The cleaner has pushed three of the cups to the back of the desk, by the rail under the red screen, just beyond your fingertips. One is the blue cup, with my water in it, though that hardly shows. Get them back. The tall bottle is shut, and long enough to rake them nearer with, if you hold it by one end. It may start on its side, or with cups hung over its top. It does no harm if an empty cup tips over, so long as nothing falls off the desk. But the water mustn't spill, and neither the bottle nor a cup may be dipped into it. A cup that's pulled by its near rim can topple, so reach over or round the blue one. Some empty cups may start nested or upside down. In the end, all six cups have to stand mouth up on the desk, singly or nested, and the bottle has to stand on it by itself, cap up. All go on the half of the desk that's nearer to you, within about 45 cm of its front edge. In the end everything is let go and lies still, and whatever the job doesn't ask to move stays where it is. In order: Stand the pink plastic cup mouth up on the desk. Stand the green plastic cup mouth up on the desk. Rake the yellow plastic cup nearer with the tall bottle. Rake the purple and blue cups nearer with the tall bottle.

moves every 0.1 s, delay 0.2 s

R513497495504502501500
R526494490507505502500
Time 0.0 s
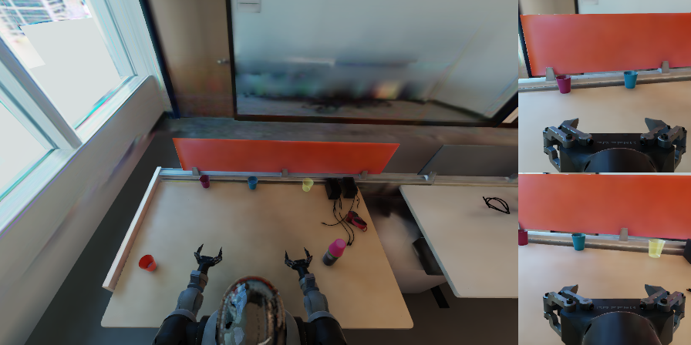C547 R556787374486529595599497516102e580758213 L444782376514527595599502485102e415757214

R539497484509509503500
R545494482512510504500e498480479
R549496480512511503500e501481483
R550496480512511502500
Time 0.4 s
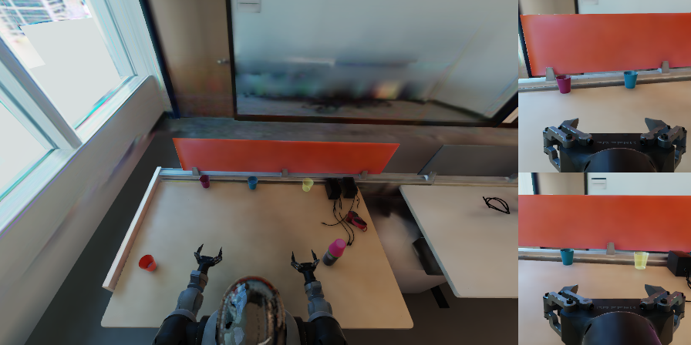C547 R567782370493515599600499507102e577754207 L444782376514527595599502485102e415757214

R552495479512511502500
R554495479512511501500e500493494
R551496481512511500500e503497498
R547497483511510498500
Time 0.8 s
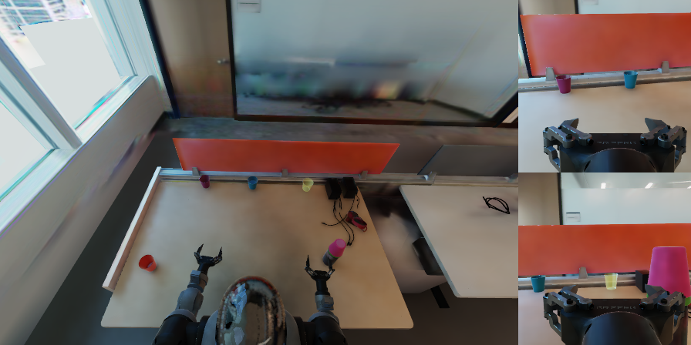C547 R588777362508494599600502492102e576749202 L444782376514527595599502485102e415757214

R538498490509509498500
R531500496507508497500
R519500503506506497500
R512501507504505498500
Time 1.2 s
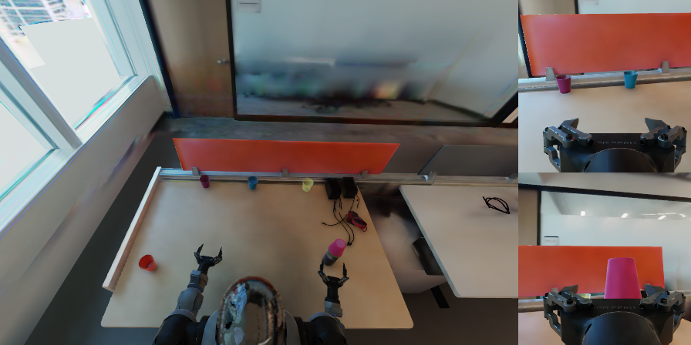C547 R605775355521479595598502479102e575751203 L444782376514527595599502485102e415757214

R506501506502503499500
R502501502
hold
hold
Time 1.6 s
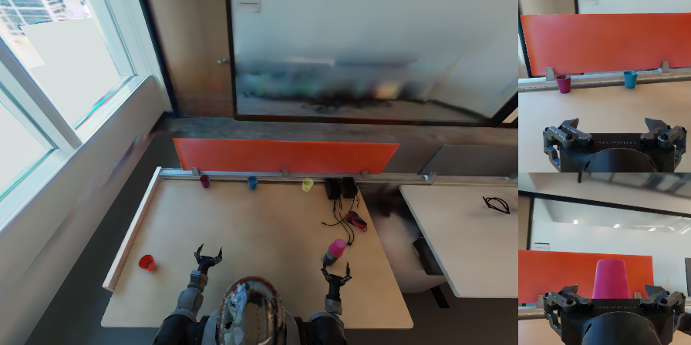C547 R609775357525473593597500474102e573756207 L444782376514527595599502485102e415757214

hold
R503498509
R506496519
R506494525
R507495525
R506496522
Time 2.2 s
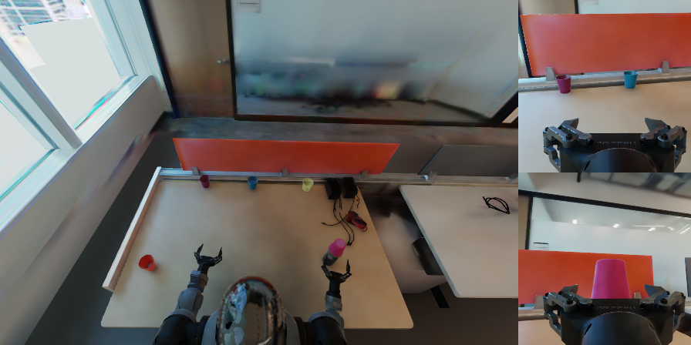C547 R610774362525473593596500473102e574758210 L444782376514527595599502485102e415757214

R505496520
R504497516
R503498513
R502500507
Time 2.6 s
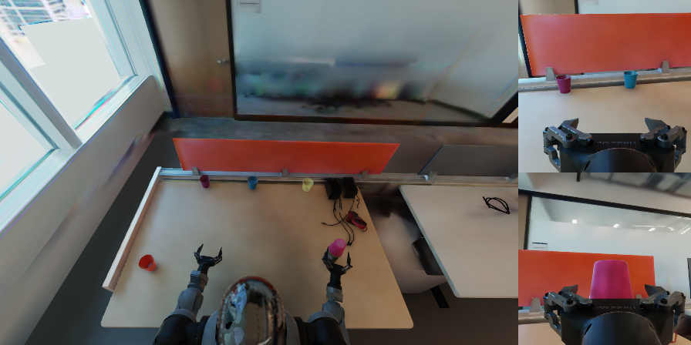C547 R613772370526473593596500473102e577762216 L444782376514527595599502485102e415757214

R501500502
hold
hold
R500501500500500500494
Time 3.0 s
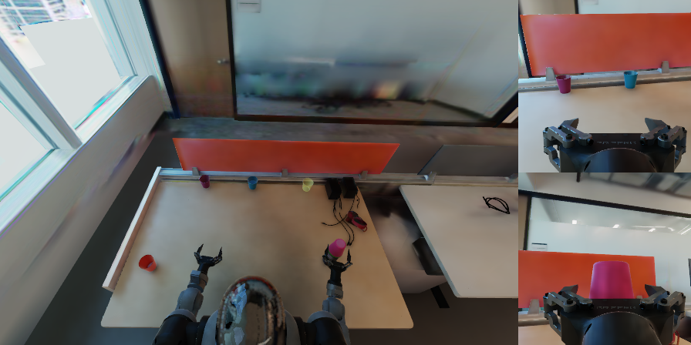C547 R614771373525473593596500473102e578763218 L444782376514527595599502485102e415757214

R500501500500500500494
R500501500500500500488
R500500500500500500488
R500500500500500500488
R500500500500500500488
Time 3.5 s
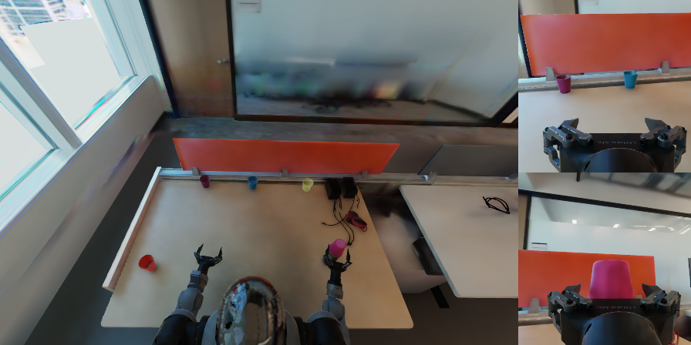C547 R614772373526473593596500473093e578763218 L444782376514527595599502485102e415757214

R500500500500500500488
R500500500500500500488
R500500500500500500488
R500500500500500500488
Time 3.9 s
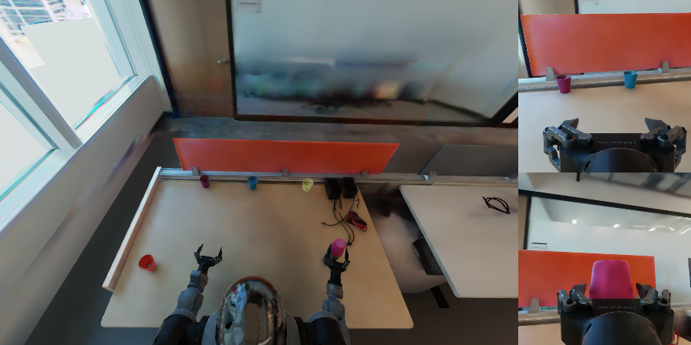C547 R614772373526473593596500473076e578763218 L444782376514527595599502485102e415757214

R500500500500500500488
R500500500500500500488
R500500500500500500488
R500500500500500500494
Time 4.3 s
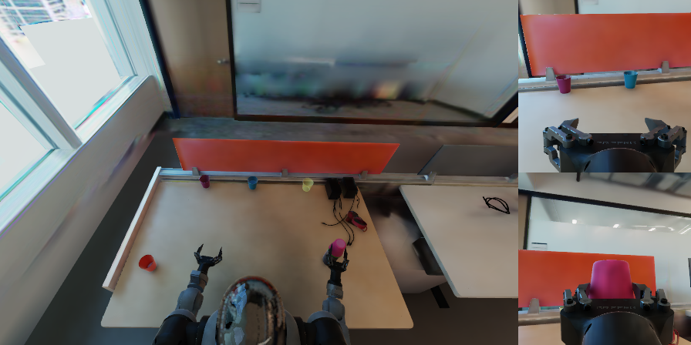C547 R614772373526473593596500473066e578763218 L444782376514527595599502485102e415757214

R500500500500500500494
R500485500500500500494
R500471501500500500504
R499452500
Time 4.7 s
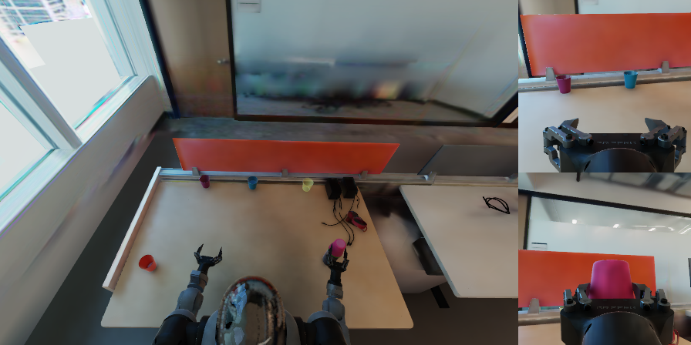C547 R614771373526474593596500473066e578763218 L444782376514527595599502485102e415757214

R499444500
R504449500497500488500
R510458500493501477500
R519475500489502467500
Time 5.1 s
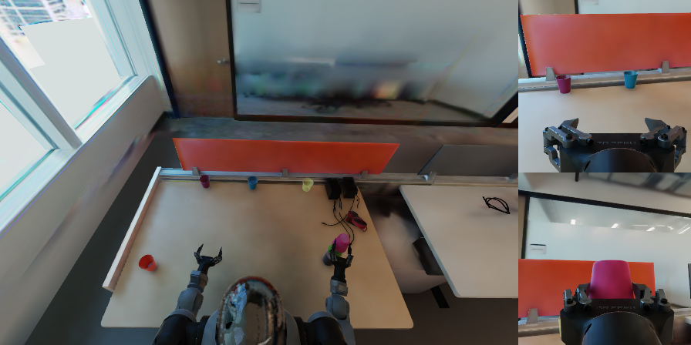C547 R614755373525475593596497473066e582759214 L444782376514527595599502485102e415757214

R522486501487501460500e537472495
R527499502487501457500
R529508502488501457500
R531520503488501457500
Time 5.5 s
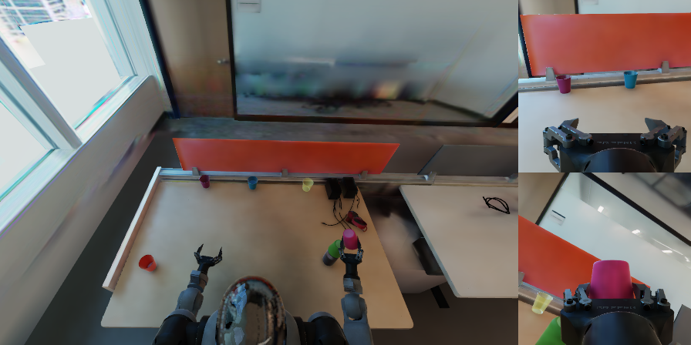C547 R621746373515481597581446477066e594750212 L444782376514527595599502485102e415757214

R530526504489501457500
R529536504490500457500
R528542504491499458500
R526550503491498458500
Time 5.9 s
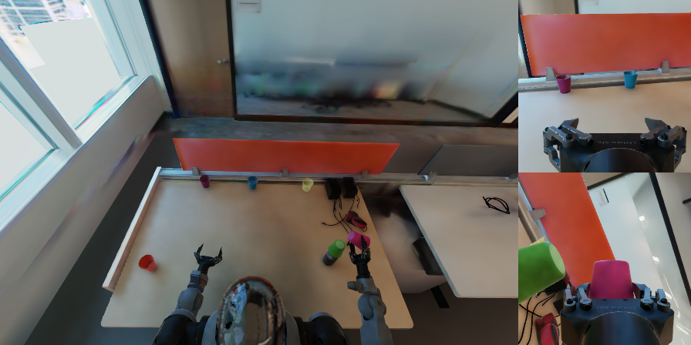C547 R632755375507492599530405490066e606741214 L444782376514527595599502485102e415757214

R524553503491498457500
R522555503492497457500
R519556502492496458500
R518556500492495458500
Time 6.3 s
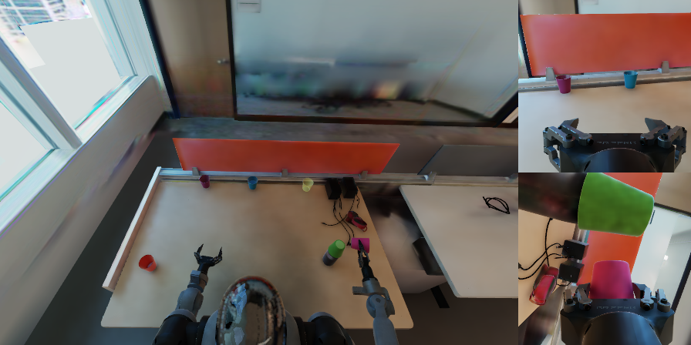C547 R641774376501503600465406504066e615737220 L444782376514527595599502485102e415757214

R516553499492494458500
R514548499493494459500
R512544498493493460500
R510535497494493466500
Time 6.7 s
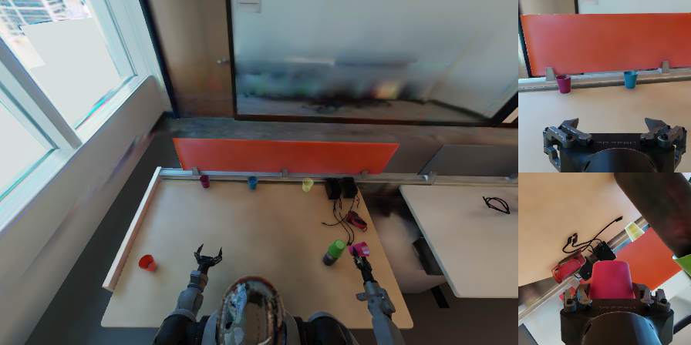C547 R647796376499516599416447508066e623734230 L444782376514527595599502485102e415757214

R508526498495494471500
R506521499497496480500
R504519499498497488500
R504516499499500494500e490518500
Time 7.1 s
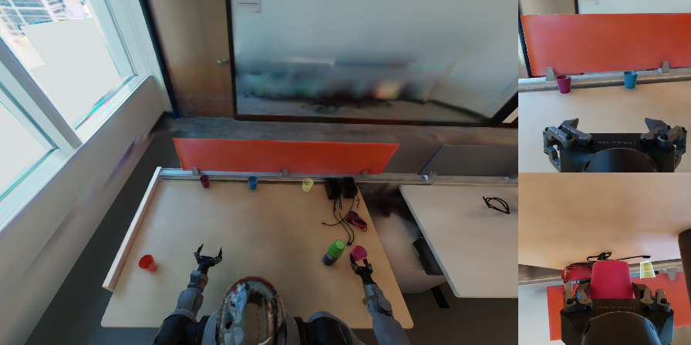C547 R650810375499526597400492501066e627733236 L444782376514527595599502485102e415757214

R502513500e486522497
R501506500
R503500501
R502498501
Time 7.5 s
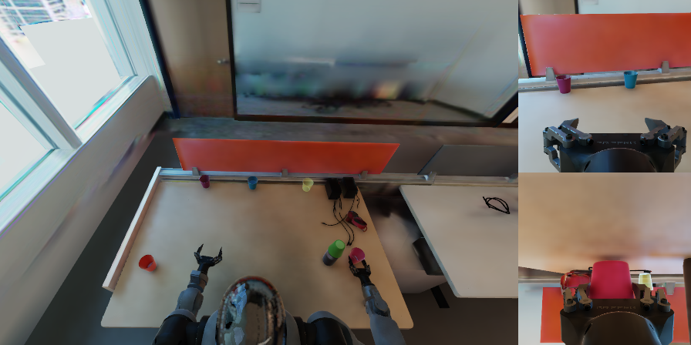C547 R651816374500527596400500500066e624738237 L444782376514527595599502485102e415757214

hold
hold
R500500501500500500536
R500500501500500500536
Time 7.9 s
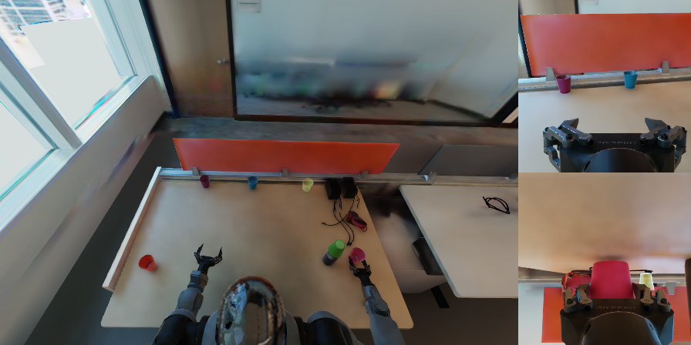C547 R651816374500527596400500500066e624738237 L444782376514527595599502485102e415757214

R500500500500500500527
R500501499500500500509
hold
hold
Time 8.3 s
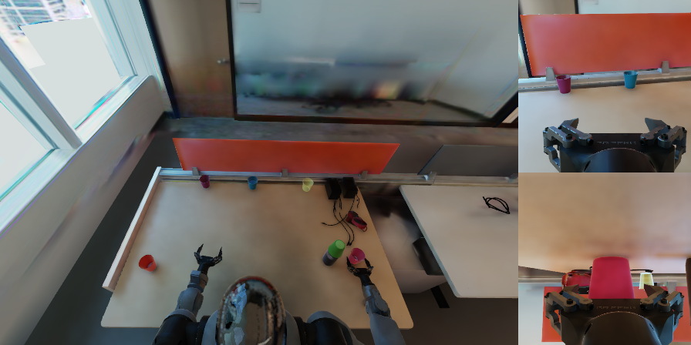C547 R651816375500527596400500500100e624738237 L444782376514527595599502485102e415757214

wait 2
R499493487
R498487473
R488478465504499501500
R479469463508499503500e480493457
R467466471510500503500e469505454
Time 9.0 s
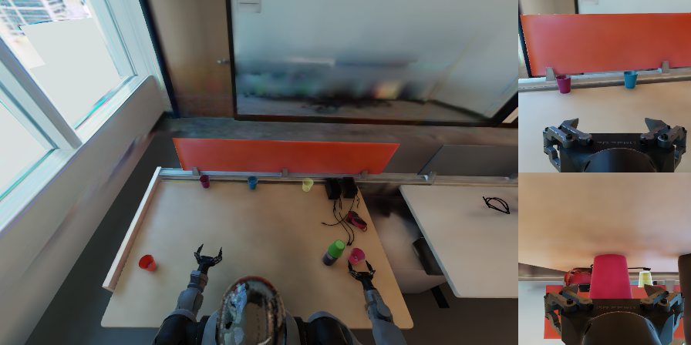C547 R651812367500526597400500500101e623734231 L444782376514527595599502485102e415757214

R461462481512501503500
R455456491513500502500
R455458494512501501500e464512470
R456460493511501500500e457517470
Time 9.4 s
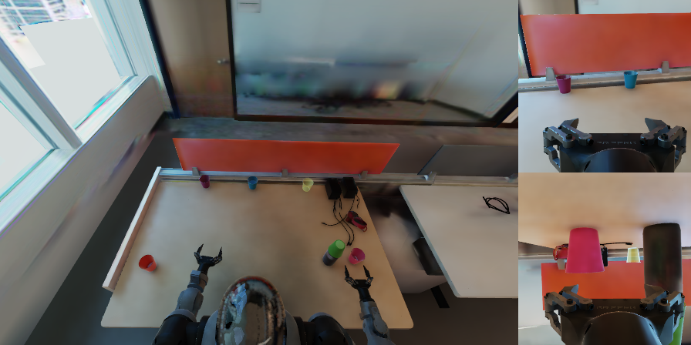C547 R637798357500511599400497500101e613734216 L444782376514527595599502485102e415757214

R461461492510501500500
R468465494509501500500
R472470495509500499500e461516484
R481482502507500500500e461527494
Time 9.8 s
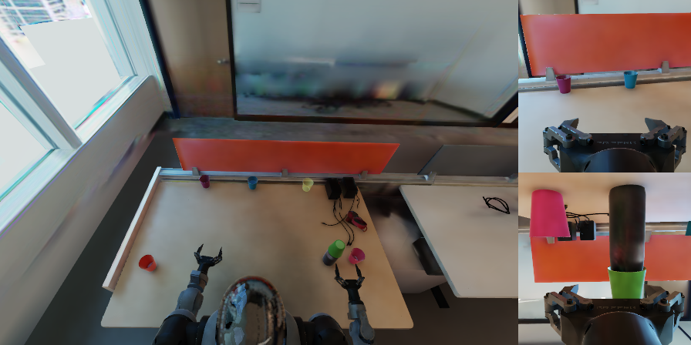C547 R620783355500497600400499500101e599738206 L444782376514527595599502485102e415757214

R493489510507501501500
R497493509504500500500
R499499503e492508502
Re492505499
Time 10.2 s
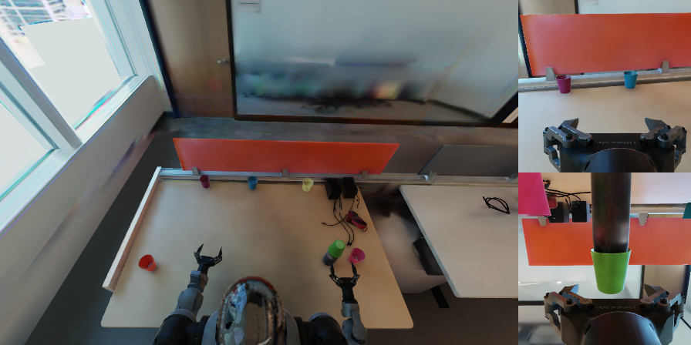C547 R613777356500487599400500500101e589745204 L444782376514527595599502485102e415757214

hold
hold
hold
hold
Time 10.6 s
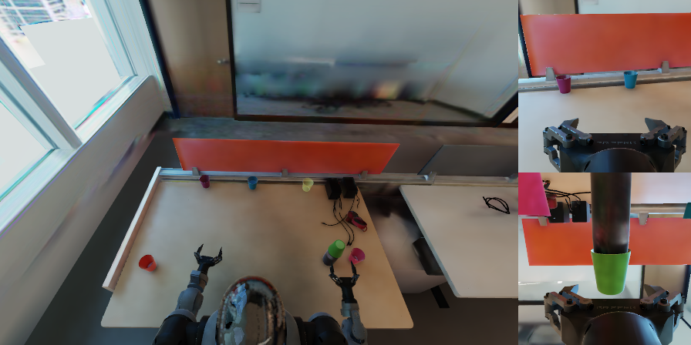C547 R613777356500487599400500500101e587747205 L444782376514527595599502485102e415757214

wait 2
R500499511
R499499521
R499498526e489525518
R500500526e485527519
R502498523
R501498520
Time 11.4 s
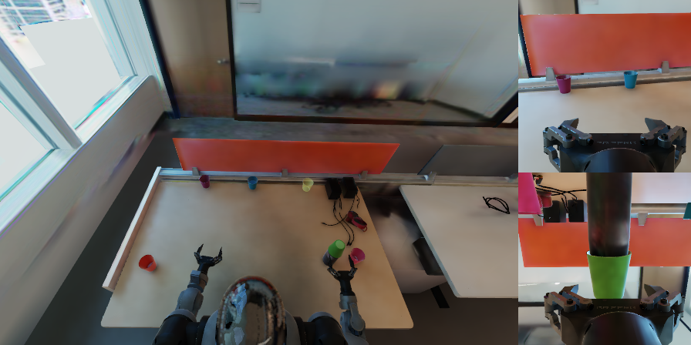C547 R612776365499487599400500499101e586752210 L444782376514527595599502485102e415757214

R500501516
R500501513e495511511
R500502506e493508506
R502501501
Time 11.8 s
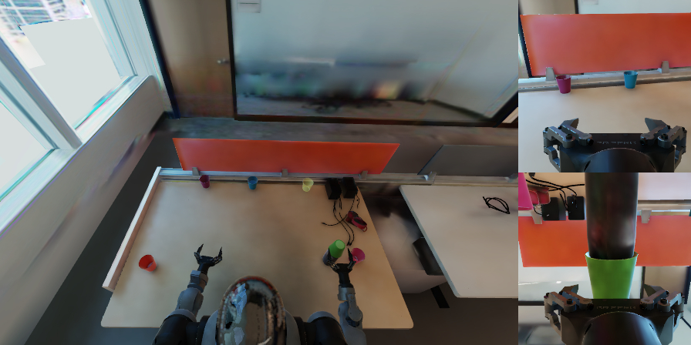C547 R613775372500487599400500500101e585758215 L444782376514527595599502485102e415757214

R502503499
R501503499
R501502500
hold
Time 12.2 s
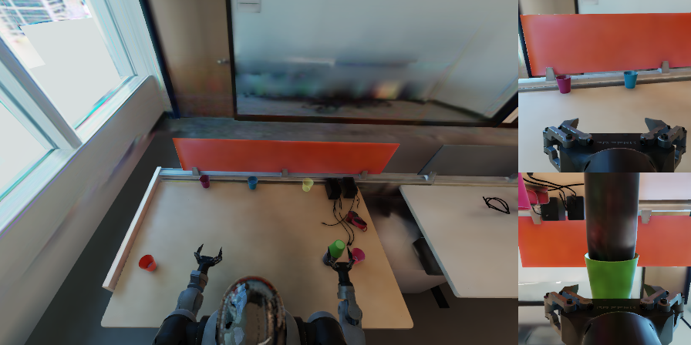C547 R613775373500487599400500500101e584760217 L444782376514527595599502485102e415757214

hold
R500501499500500499494
R500501500500500499494
R500500500500500500488
R500500500500500500488
R500500500500500500488
R500500500500500500488
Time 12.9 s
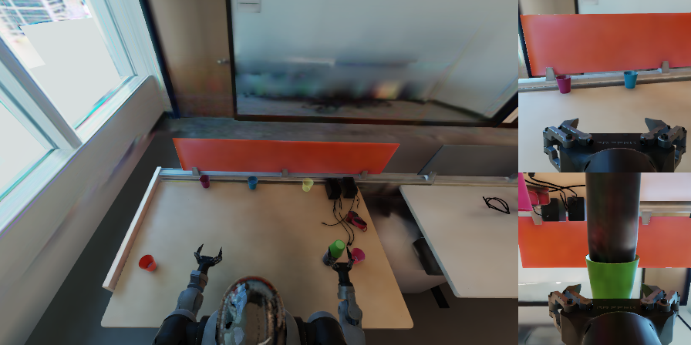C547 R613776373500487599400500500091e584760217 L444782376514527595599502485102e415757214

R500500500500500500488
R500500500500500500488
R500500500500500500488
R500500500500500500488
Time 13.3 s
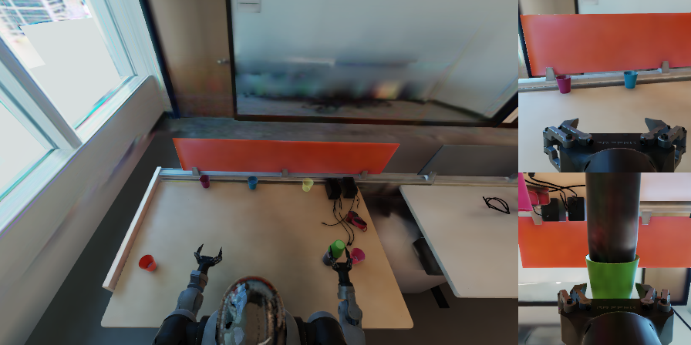C547 R613776373500487599400500500075e584760217 L444782376514527595599502485102e415757214

R500500500500500500488
R500500500500500500488
R500500500500500500494
R500500500500500500494
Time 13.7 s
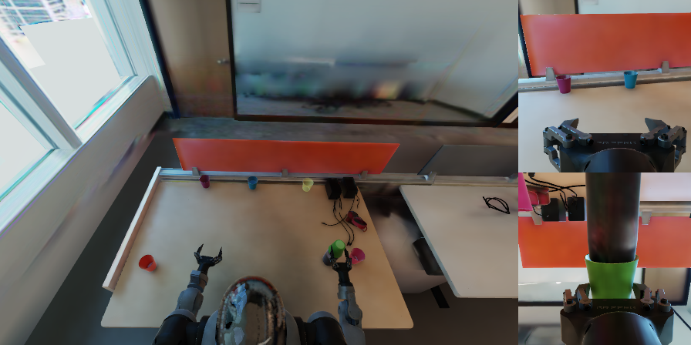C547 R613776373500487599400500500066e584760217 L444782376514527595599502485102e415757214

R500485500500500500494
R500471499500501500504
R499453500
R498446500
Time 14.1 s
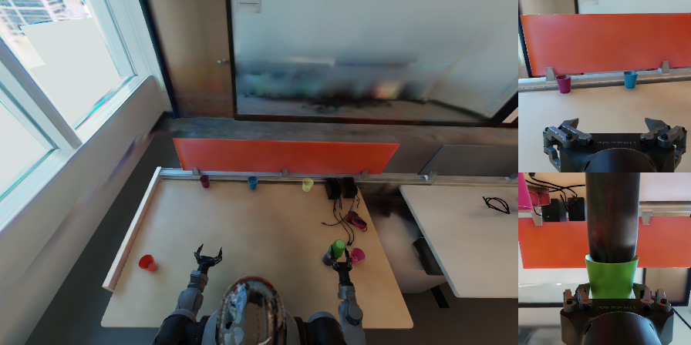C547 R613773373501488599400500501066e584759216 L444782376514527595599502485102e415757214

R505452500501499511500
R512465499500499524500
R518484498498500534500
R522494498498500540500e500499499
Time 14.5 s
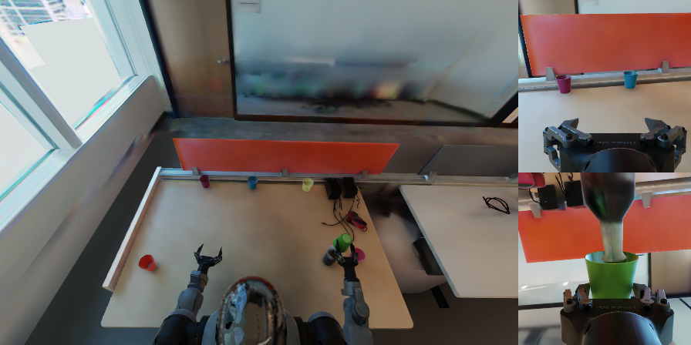C547 R616756373503488599401486501066e586755212 L444782376514527595599502485102e415757214

R526505496499501542500e498502501
R529512495498501542500
R532522492498502543500
R532525490499502542500
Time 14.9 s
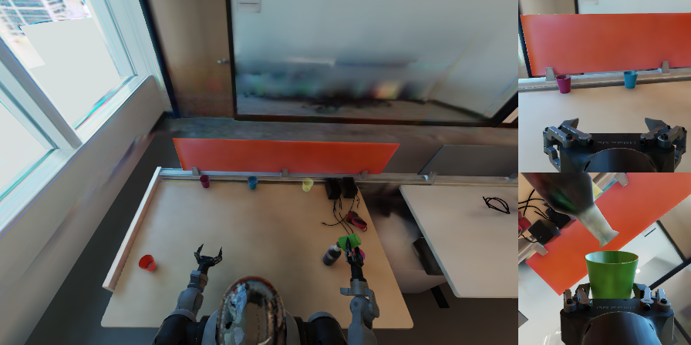C547 R625755372509492599428431501066e585755212 L444782376514527595599502485102e415757214

R531533486499503543500
R531537484500504543500
R527542481500504543500e498499497
R525545479500504543500e504494495
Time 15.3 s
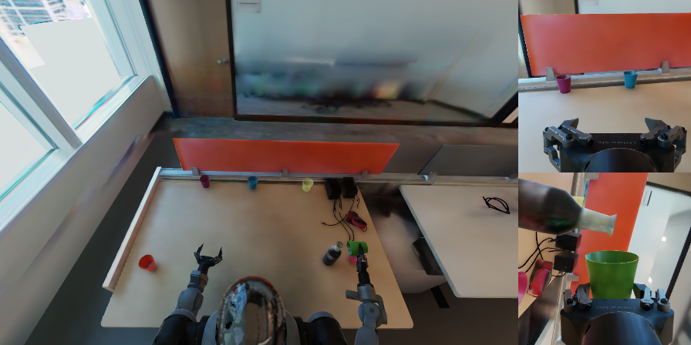C547 R637766367514499599486401501066e581758214 L444782376514527595599502485102e415757214

R521550476500504542500
R519551475501505542500
R517551473502506543500
R516550473502507542500e506493495
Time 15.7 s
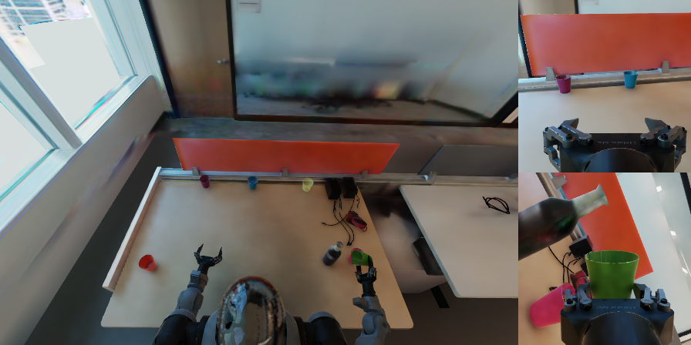C547 R646783358518506598549413496066e580758213 L444782376514527595599502485102e415757214

R514546475503507541500e506494496
R511542478504507539500
R509533483504507534500
R505528488504506529500
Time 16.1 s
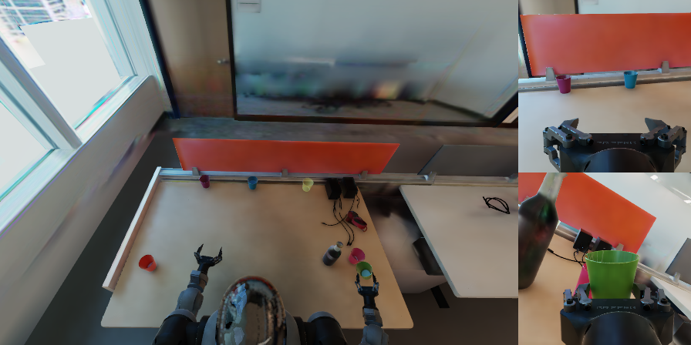C547 R652801348523511597590460483066e581757212 L444782376514527595599502485102e415757214

R504522492504504519500
R503521494502503512500e504502504
R502517496501502506500e507500503
R500514499
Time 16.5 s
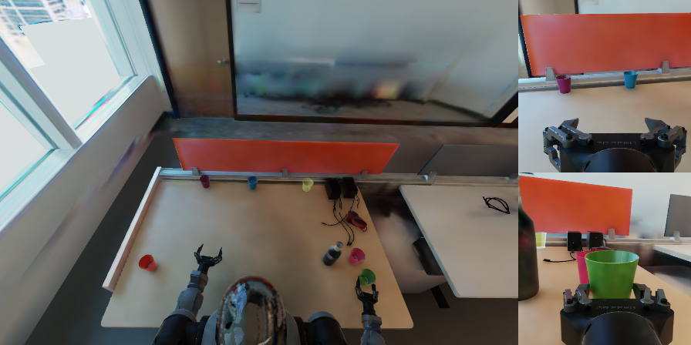C547 R655811343526513596597497474066e579759214 L444782376514527595599502485102e415757214

R501508500
R500502501
hold
hold
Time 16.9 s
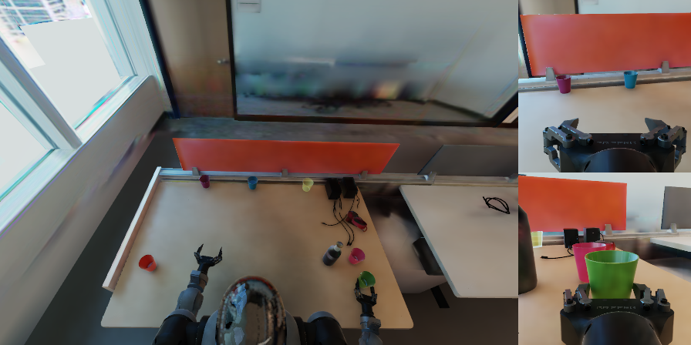C547 R655816342527513595596500473066e581759215 L444782376514527595599502485102e415757214

R499499501500499499528
R499499501500499499528
R500500501500499500521
R500501500500500500506
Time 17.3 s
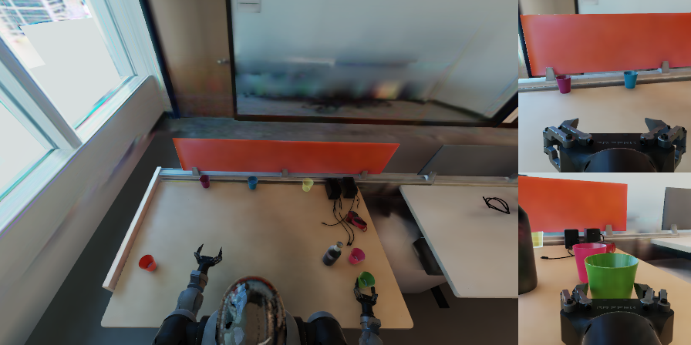C547 R655815342527513595596500473080e581759215 L444782376514527595599502485102e415757214

hold
hold
hold
R496494486
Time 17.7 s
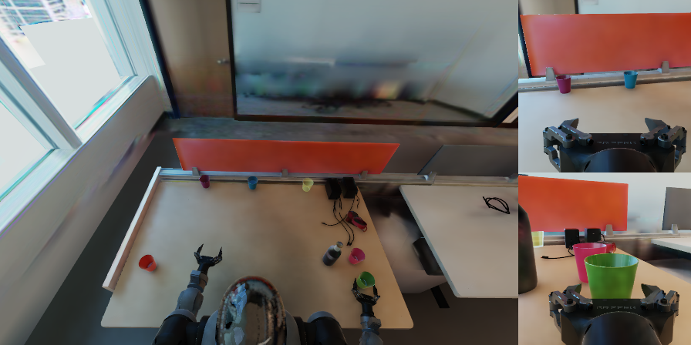C547 R655815342526513596596499473093e581759214 L444782376514527595599502485102e415757214

R493488473
R492480469494497487500
R491473475489494473500
R489465487487491465500
R487465494485489462500e508463474
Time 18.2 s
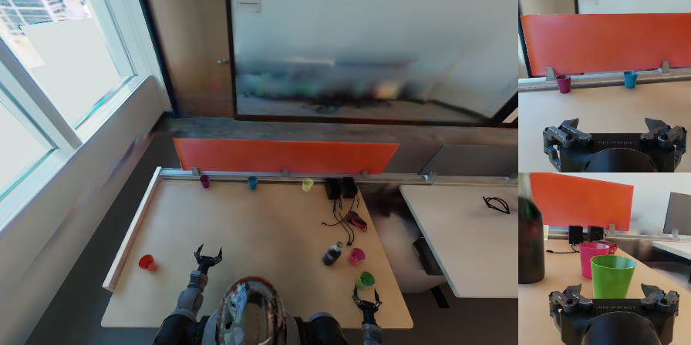C547 R652811333526516595596485477093e578752206 L444782376514527595599502485102e415757214

R484462504485486461500e512463479
R480463510485484461500
R477462517486484461500
R475462520486483462500
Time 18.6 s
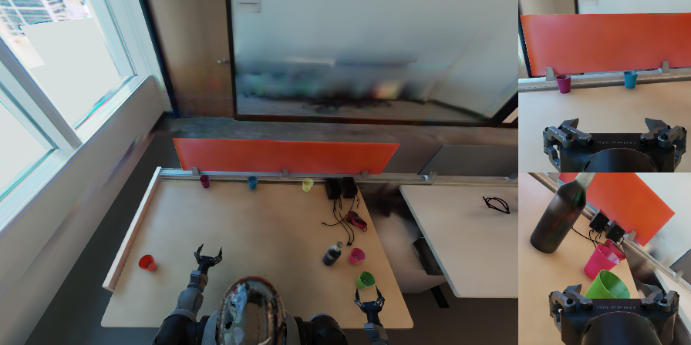C547 R646798331521527594574432503093e580739196 L444782376514527595599502485102e415757214

R470461524487481463500
R468463526488480463500
R464467527488478463500
R463468528487478463500e541467511
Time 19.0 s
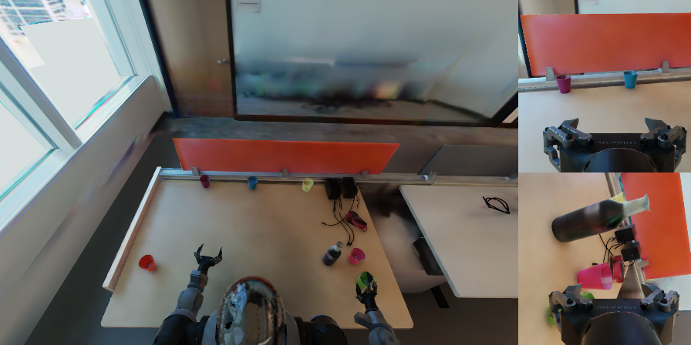C547 R637785339516539591522409535093e587728194 L444782376514527595599502485102e415757214

R464470527488477464500e546466517
R462471527488475465500
R467476524488476465500
R468477524489475464500
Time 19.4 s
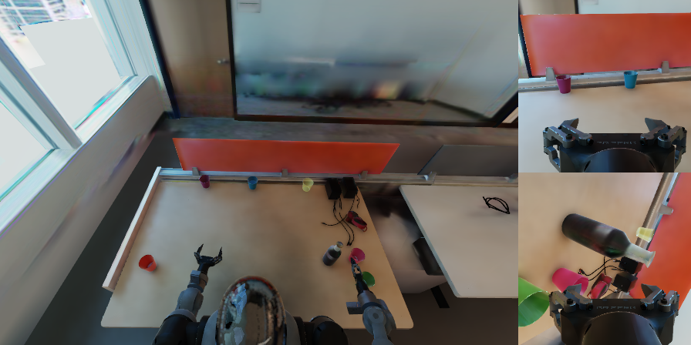C547 R624774349512551585460424551093e603716198 L444782376514527595599502485102e415757214

R474485520489475466500
R478489519489476469500
R487496514490480474500
R490498512493482478500
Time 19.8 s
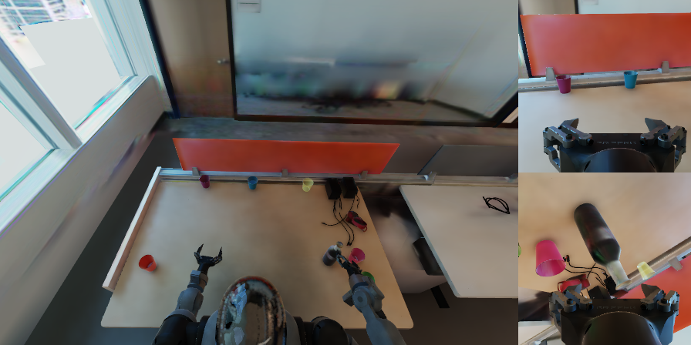C547 R614767358511561578414466539093e620706211 L444782376514527595599502485102e415757214

R496502508494487484500
R498504506495491488500
R501502504498496493500
hold
